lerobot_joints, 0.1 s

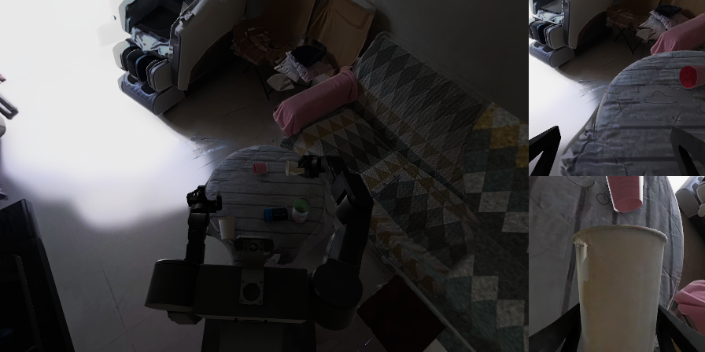R joints -65 21 72 -31 12 48 -30, 627 -172 91, 30 63 -71, 90 5 43, 60. L joints -3 -6 2 113 5 -1 -43, 437 237 168, 92 1 -39, -1 -100 -4, 94. Camera -105 -36 1234, 51 3 -86, 4 -100 0
{"right_j1.pos": -64.5, "right_j2.pos": 20.5, "right_j3.pos": 72.2, "right_j4.pos": -30.9, "right_j5.pos": 12.0, "right_j6.pos": 47.9, "right_j7.pos": -29.6, "right_grip.pos": 60, "left_j1.pos": -2.6, "left_j2.pos": -6.4, "left_j3.pos": 2.3, "left_j4.pos": 113.0, "left_j5.pos": 4.8, "left_j6.pos": -0.7, "left_j7.pos": -43.3, "left_grip.pos": 94}

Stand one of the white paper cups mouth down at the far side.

{"right_j1.pos": -65.0, "right_j2.pos": 21.5, "right_j3.pos": 72.8, "right_j4.pos": -36.0, "right_j5.pos": 13.4, "right_j6.pos": 48.0, "right_j7.pos": -23.1, "right_grip.pos": 57, "left_j1.pos": -2.9, "left_j2.pos": -10.3, "left_j3.pos": 1.1, "left_j4.pos": 113.5, "left_j5.pos": 3.9, "left_j6.pos": -4.3, "left_j7.pos": -43.3, "left_grip.pos": 89}
